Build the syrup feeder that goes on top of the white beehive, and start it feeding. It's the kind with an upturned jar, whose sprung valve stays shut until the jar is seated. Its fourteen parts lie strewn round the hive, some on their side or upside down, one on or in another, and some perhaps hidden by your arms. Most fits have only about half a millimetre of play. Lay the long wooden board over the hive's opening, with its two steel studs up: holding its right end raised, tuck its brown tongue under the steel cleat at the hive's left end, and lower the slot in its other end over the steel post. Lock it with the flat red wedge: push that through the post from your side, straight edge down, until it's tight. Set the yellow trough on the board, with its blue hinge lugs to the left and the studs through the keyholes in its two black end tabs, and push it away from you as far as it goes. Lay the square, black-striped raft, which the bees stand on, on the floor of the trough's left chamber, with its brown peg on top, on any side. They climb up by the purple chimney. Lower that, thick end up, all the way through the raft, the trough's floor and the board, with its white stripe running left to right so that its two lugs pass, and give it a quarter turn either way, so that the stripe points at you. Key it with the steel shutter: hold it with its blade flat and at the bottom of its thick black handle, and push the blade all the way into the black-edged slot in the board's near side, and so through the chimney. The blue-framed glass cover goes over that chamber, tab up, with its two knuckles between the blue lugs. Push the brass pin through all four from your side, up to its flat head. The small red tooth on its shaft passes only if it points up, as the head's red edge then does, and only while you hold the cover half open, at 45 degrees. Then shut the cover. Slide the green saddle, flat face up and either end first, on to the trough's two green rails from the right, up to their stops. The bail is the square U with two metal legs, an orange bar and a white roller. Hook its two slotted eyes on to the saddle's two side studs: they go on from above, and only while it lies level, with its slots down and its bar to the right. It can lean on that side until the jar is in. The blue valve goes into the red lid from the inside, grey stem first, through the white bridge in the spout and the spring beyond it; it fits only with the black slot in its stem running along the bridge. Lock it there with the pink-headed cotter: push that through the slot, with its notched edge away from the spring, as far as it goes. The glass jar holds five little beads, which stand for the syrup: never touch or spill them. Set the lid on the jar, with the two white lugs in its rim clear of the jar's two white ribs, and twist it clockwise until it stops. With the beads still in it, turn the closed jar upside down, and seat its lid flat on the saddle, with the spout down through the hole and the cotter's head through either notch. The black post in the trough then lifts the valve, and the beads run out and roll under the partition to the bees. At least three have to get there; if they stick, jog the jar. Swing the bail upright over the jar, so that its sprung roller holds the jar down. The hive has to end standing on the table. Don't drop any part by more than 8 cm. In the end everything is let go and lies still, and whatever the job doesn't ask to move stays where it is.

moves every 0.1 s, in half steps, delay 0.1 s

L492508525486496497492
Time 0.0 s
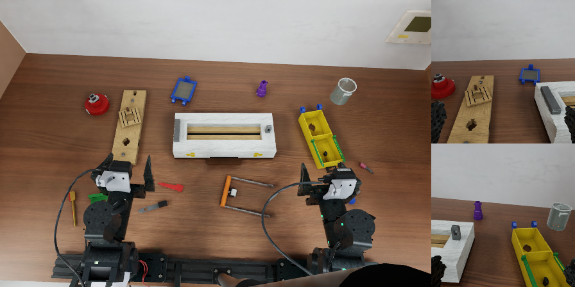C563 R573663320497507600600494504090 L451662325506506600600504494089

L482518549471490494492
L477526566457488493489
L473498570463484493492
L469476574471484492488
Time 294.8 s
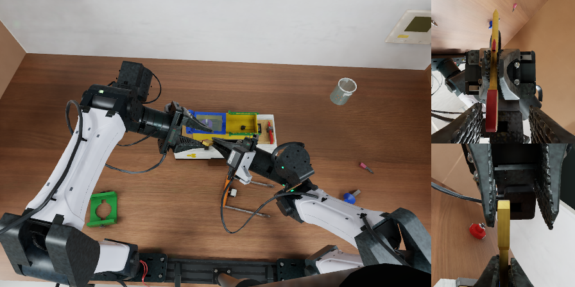C563 R502646327409492540535435567006 L500638325590544496536432564034

L507522487494498504500
L501520486494496504500
L497518486496496506500
L493516486496496506500
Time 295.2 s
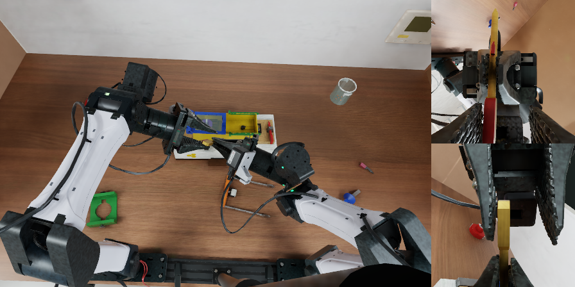C563 R502646327409492540536435567006 L503639325590543495536433565034

L493514486498498506500
L493516488
L493516488
L493512490
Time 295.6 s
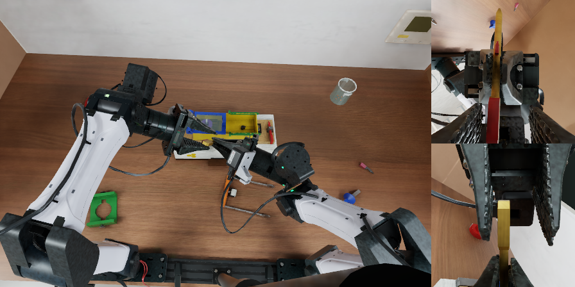C563 R502646327409492540536435567006 L502639324590544495536434566034

L496508494
L498504496
hold
hold
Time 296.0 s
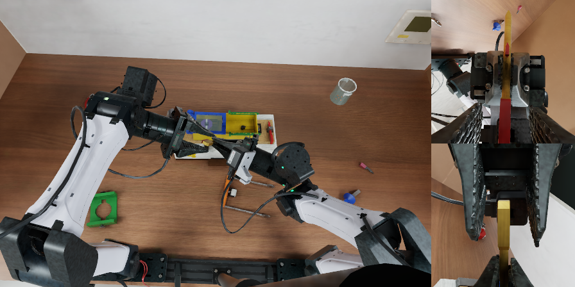C563 R502646327409492540536435567006 L502640323589546496537435566034

hold
hold
L500500500500500498466
L500500500500500498466
L500500500500500498489
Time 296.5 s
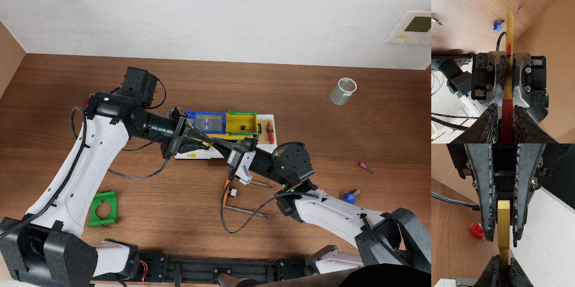C563 R502646327409492540536435567006 L502641323589546496537435566012

L500500500500500500494
L500500500500500500494
L500500500500500500494
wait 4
R500500500502500500517
R500500500502500500517
R500502500500500500512
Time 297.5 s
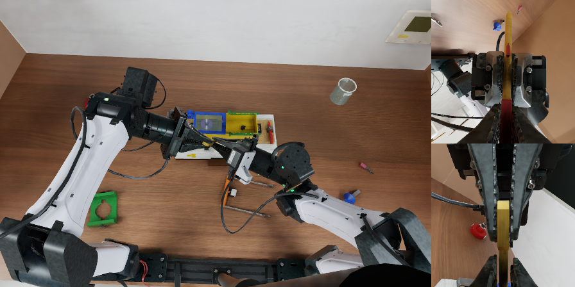C563 R502646327409492540535435568015 L502641323589546496537435566007

hold
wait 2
R512504495
R523506490
R543510479
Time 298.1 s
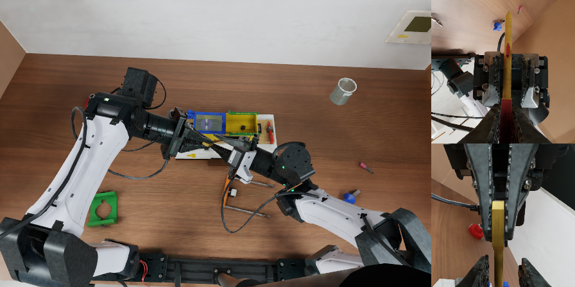C563 R503645327409492540536435567021 L502641323589546496537435566007

R556520468
R559534488483496493505
R549548508469488490505
R532562530455480487507 L496512500511502511494
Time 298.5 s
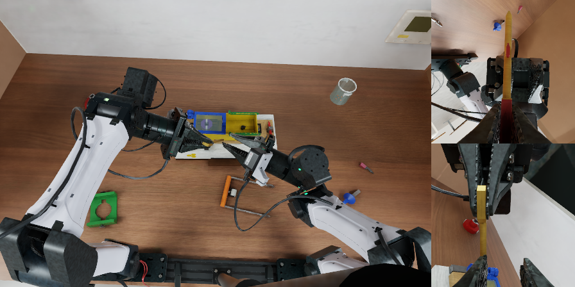C563 R513645327410493543537435566025 L502641323589546496537435566007

R519554541453474487505 L492524499522504522494
R514548549453472489507 L488534497530504532494
R514544549455472489505 L484540495535506536494
R514544549459472489507 L482546497535504540494
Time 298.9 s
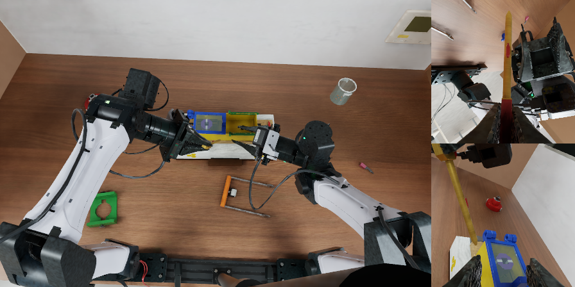C563 R518653336408509538529452583033 L501643322585553498543433561007

R514540549465472490505 L480550503537504541494
R514538551469472490506 L478550504537504541494
R516538553471474492500 L476550504537504543494
R514536557477474494500 L474550506537502543494
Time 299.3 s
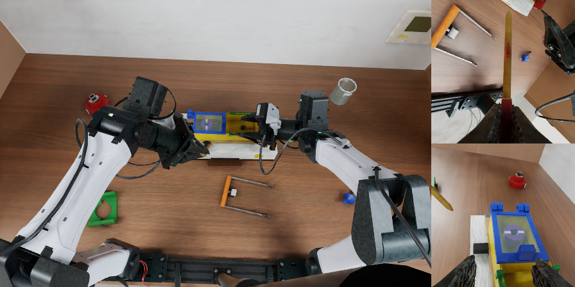C563 R522662348406528520517485597042 L499650321572569508559433545007

R514536559479474493500 L475550508537502543494
R487536545492478497500 L473550508535500544494
R460534533506482502500 L471550508535500546494
R460524507502488504500 L469548510537500545494
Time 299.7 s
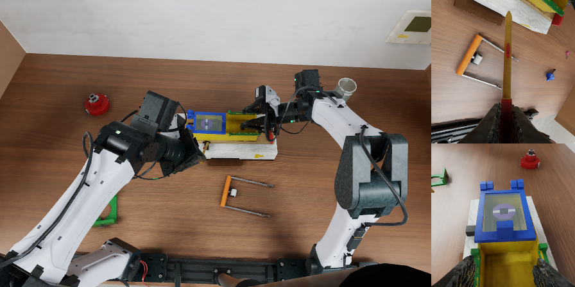C563 R524668358407536507508500600043 L497656320558579519573439531007

R469518494496490502500 L469546512537500545494
R481514491492494503500 L467546512537500545494
R487514493492496503500 L467544512537498545494
R487518491492496503500 L465544513539498545494
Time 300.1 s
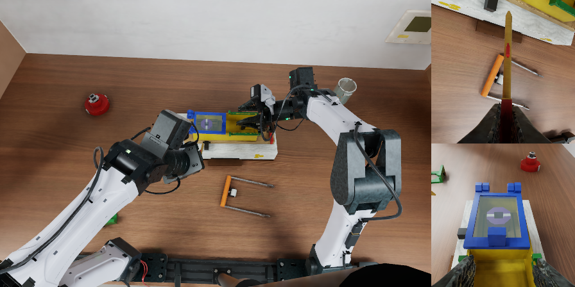C563 R521668359407535506505496600043 L495662319545584530584449519007

R487518491492496503500 L465542513539498545494
R487516491492496503500 L463540513540496547494
R491508493494496502500 L463538513540496547494
R496502494 L461536515542496547494
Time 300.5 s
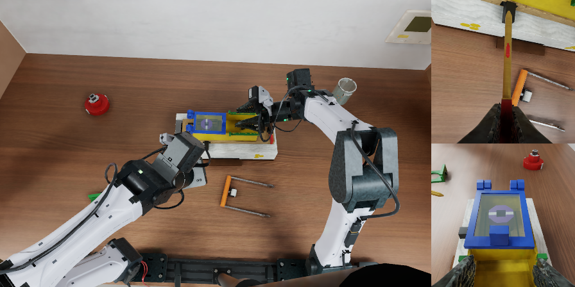C563 R520670358407535504504499600043 L493670318527584546594466506007

R498498496 L461532515542496547494
L461530517542496547494
L461526519541496543494
L465518519533494534494
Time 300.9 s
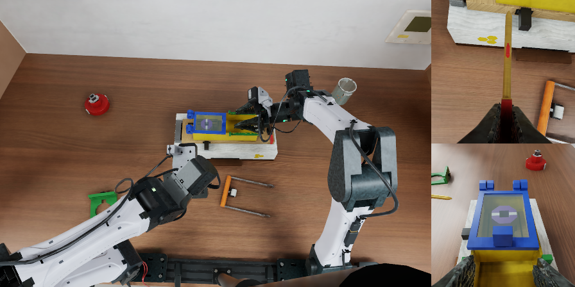C563 R520671358406534503503500600043 L490676318513578561599484499007

L470508522522492526494
L476500528515492517494
L482502529511494513494
L484506525507496512494
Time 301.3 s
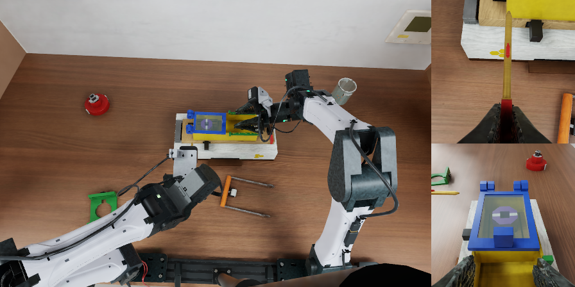C563 R520671358406534503503501600043 L488677321506572569600493498007

L482508525505496512494
L484510525505496512494
L485510521503496512494
L485512513501496510494
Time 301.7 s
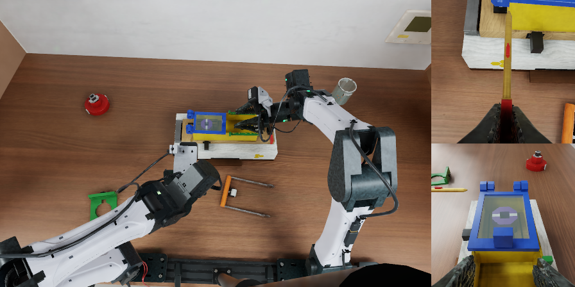C563 R520671358406534503503500600043 L488677324505571570600495498007

L487508511503496508494
L489506509502496506494
L489506509502496506494
L489506509502494506494
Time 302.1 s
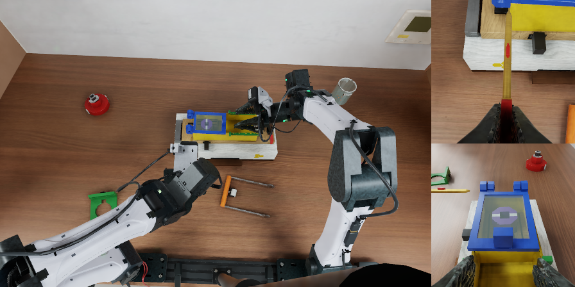C563 R520670358406534503503500600043 L488677324505571570600496498007

L488506507500496506494
L490506505500496506494
L494502502
hold
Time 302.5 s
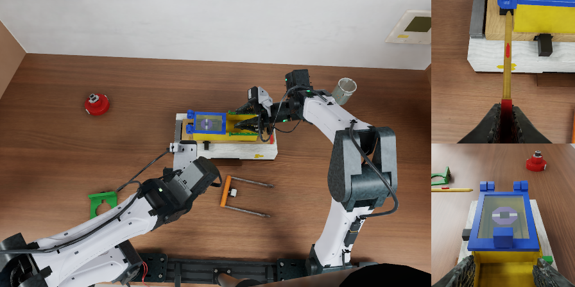C563 R520670358406534503503500600043 L486678325502571571600498499007

hold
hold
hold
hold
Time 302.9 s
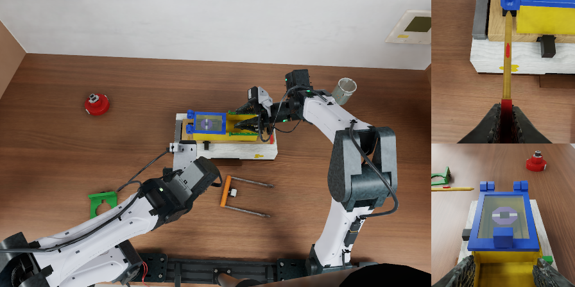C563 R520670358406534503503500600043 L486678326500571571600499500007

L502500502
L502500504
L502498506
L503496510
L503494512502500498494
L503492512
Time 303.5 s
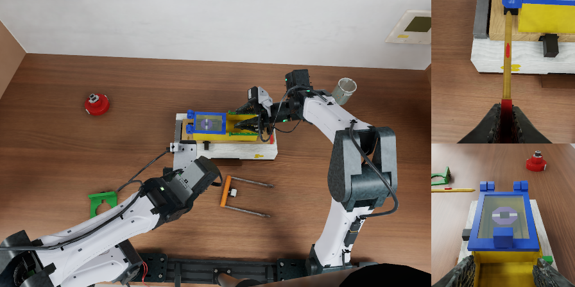C563 R520670358406534503503500600043 L486679326500571570600500500007

L505492508
L504492506
L506492506
L506492506
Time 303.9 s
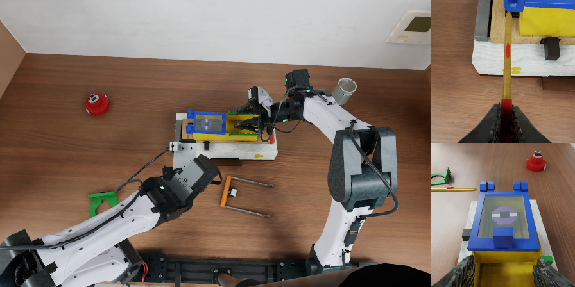C563 R520670358406534503503500600043 L485679327499571571600500501007

L506492506
L506492506
L506492504
L506494502
L506492502
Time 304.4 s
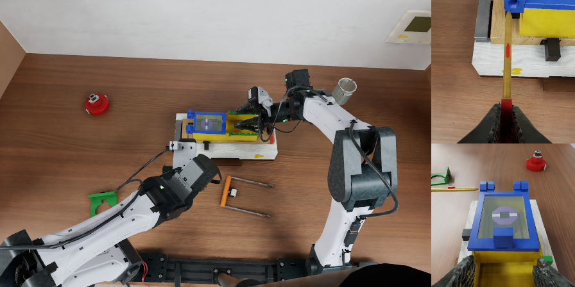C563 R520670358406534503503500600043 L485679327499571571600500501007

L506492504
L504492504
L504492504
L504494502
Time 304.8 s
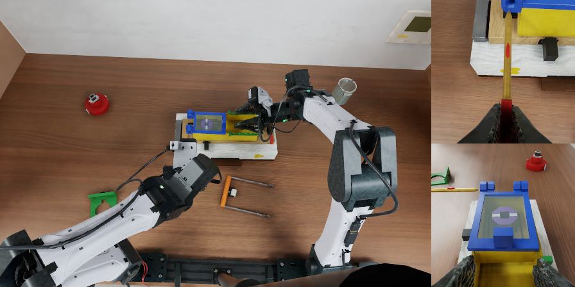C563 R520670358406534503503500600043 L486679327500571571600500500007

L502496502
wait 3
L500498502
L500498504
L500500506
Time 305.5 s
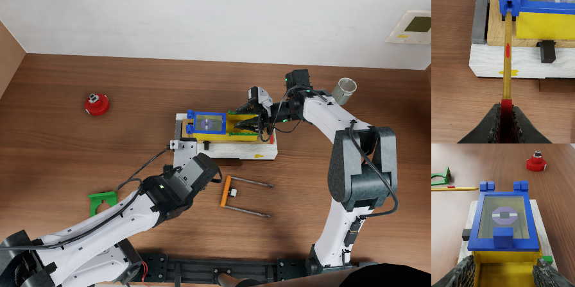C563 R520670358406534503503500600043 L486678327501570571600499500007

L498502506
L498502506
L498502506
L500500506
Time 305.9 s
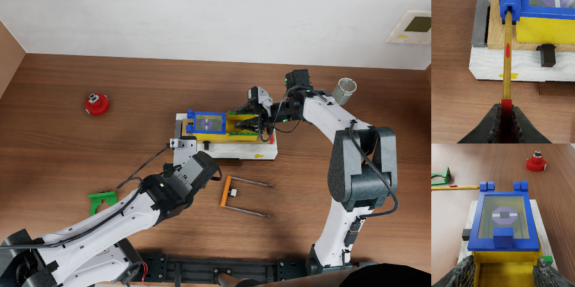C563 R520670358406534503503500600043 L486678329500570571600499501007

L500502506
L500502506
L500502506
hold
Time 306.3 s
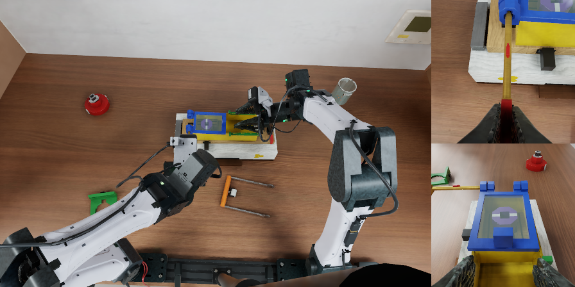C563 R520670358406534503503500600043 L486678329500570571600499501007

hold
hold
hold
L498500502500502498494
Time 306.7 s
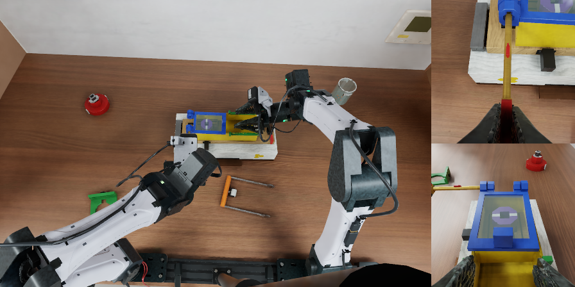C563 R520671358406534503503500600043 L486678330500570571600499500007

L498500506
L500500506
L500500506
L501500508
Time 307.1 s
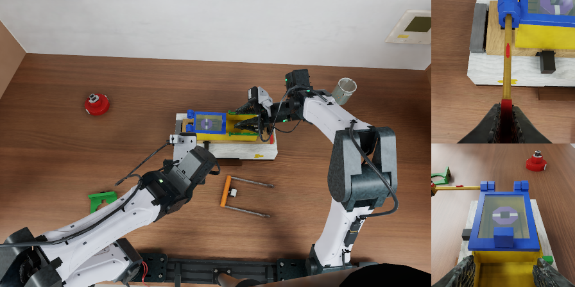C563 R520671358406534503503500600043 L486678331502571571600498500007

L501500508
L501500508
L501500508
L501500508
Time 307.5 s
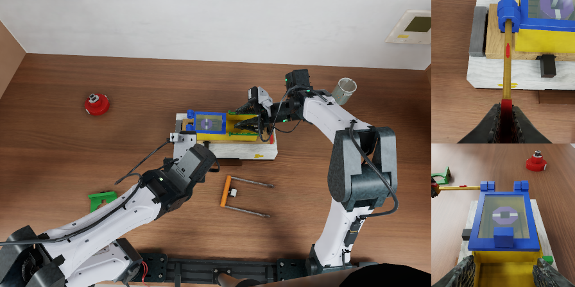C563 R520671358406534503503500600043 L486678332502570571600498500007

L501500510
L501500510
L501498510
L501500510
